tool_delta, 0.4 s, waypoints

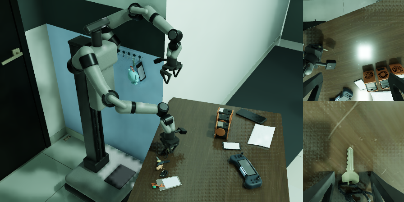R 100 1232 1322, 1 100 0, 57 0 -82, 48. L 111 909 1553, 0 100 -3, 57 2 82, 89. Camera 1244, 0 56 83, 100 0 0

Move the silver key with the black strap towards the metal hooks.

R500500500500500500462
